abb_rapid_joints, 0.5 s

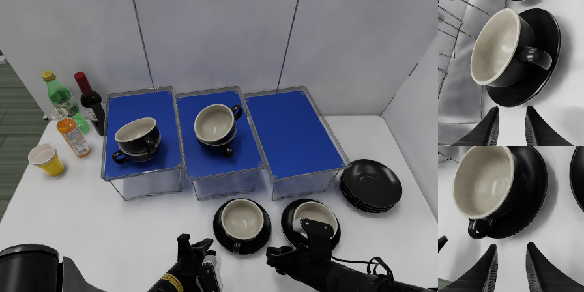R joints 50 73 -15 54 -5 -2, 193 -118 97, 50 45 -74, 3 -86 -51, 24. L joints -72 104 -19 -43 -54 66, 209 34 75, 71 -49 -51, -66 -21 -72, 22. Camera 1 8 732, 61 0 -79, 0 -100 0
T_ROB_R: MoveAbsJ [49.6,73.3,-15.5,53.9,-5.3,-2.1], vmax, fine, tool0;
T_ROB_R: g_MoveTo 23.5;
T_ROB_L: MoveAbsJ [-72.1,104.4,-19.3,-42.7,-54.5,65.7], vmax, fine, tool0;
T_ROB_L: g_MoveTo 22.3;

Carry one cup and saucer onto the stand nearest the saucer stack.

T_ROB_R: MoveAbsJ [67.0,83.1,-13.6,62.5,-28.0,29.9], vmax, fine, tool0;
T_ROB_R: g_MoveTo 22.5;
T_ROB_L: MoveAbsJ [-65.7,104.0,-18.8,-32.0,-50.3,77.6], vmax, fine, tool0;
T_ROB_L: g_MoveTo 21.9;
